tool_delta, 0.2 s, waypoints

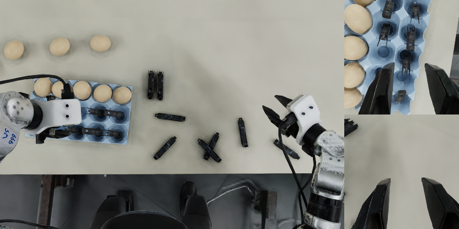R 269 760 156, -52 52 67, 79 0 62, 34. L -178 753 106, 41 91 1, 9 -3 -100, 34. Camera 864, 6 98 17, 100 -6 0

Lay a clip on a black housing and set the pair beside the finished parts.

R499468525515499492499 L519504521499484506499
